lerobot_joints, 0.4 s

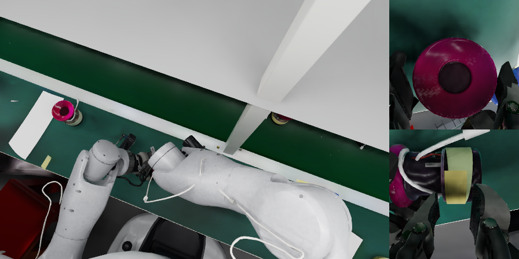R joints -160 105 135 -86 140 38 -19, 289 91 82, -1 8 -100, -41 -91 -6, 32. L joints 98 -90 -95 -110 41 49 -73, 313 152 37, 28 -51 -82, 77 -39 50, 81. Camera 245 -1 919, 25 10 -96, 36 -93 0
{"right_j1.pos": -160.3, "right_j2.pos": 104.6, "right_j3.pos": 135.1, "right_j4.pos": -86.1, "right_j5.pos": 139.8, "right_j6.pos": 38.0, "right_j7.pos": -19.5, "right_grip.pos": 27, "left_j1.pos": 98.1, "left_j2.pos": -90.1, "left_j3.pos": -94.7, "left_j4.pos": -110.3, "left_j5.pos": 40.5, "left_j6.pos": 49.0, "left_j7.pos": -72.6, "left_grip.pos": 67}

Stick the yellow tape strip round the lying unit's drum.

{"right_j1.pos": -156.7, "right_j2.pos": 103.2, "right_j3.pos": 137.0, "right_j4.pos": -88.9, "right_j5.pos": 141.7, "right_j6.pos": 39.1, "right_j7.pos": -20.1, "right_grip.pos": 34, "left_j1.pos": 98.1, "left_j2.pos": -90.1, "left_j3.pos": -94.7, "left_j4.pos": -110.3, "left_j5.pos": 40.5, "left_j6.pos": 49.0, "left_j7.pos": -72.6, "left_grip.pos": 34}
